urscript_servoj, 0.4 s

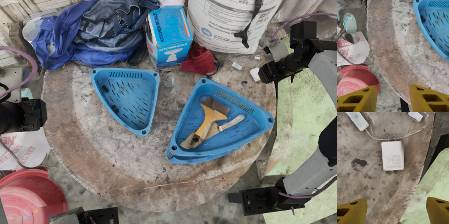R joints -9 111 90 -53 0 -25, 422 -376 100, 26 -4 -96, 26 -96 11, 61. L joints 11 79 98 -85 5 12, 276 350 301, 43 0 -90, -3 -100 -1, 33. Camera 65 92 832, 32 -10 -94, -12 -99 7
servoj([-0.1546, 1.9398, 1.5627, -0.9276, -0.0051, -0.4364]) # right
rq_move(90) # right
servoj([0.1966, 1.3763, 1.7154, -1.4763, 0.0832, 0.2027]) # left
rq_move(166) # left

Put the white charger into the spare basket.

servoj([-0.1596, 1.9685, 1.5616, -0.8258, -0.0184, -0.4608]) # right
rq_move(88) # right
rq_move(165) # left
